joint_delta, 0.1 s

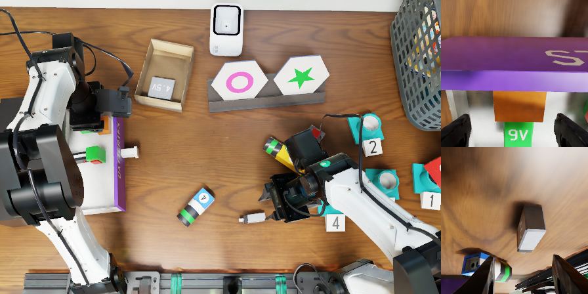R joints 22 83 40 -44 -30 99, 172 -87 61, -14 48 -87, -96 -27 0, 39. L joints 10 118 91 -62 1 94, 385 318 73, 1 -1 -100, -99 -10 -1, 59. Camera 26 34 900, 33 -2 -94, 0 -100 2

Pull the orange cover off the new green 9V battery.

R500500500500500500501 L500510470521517500501
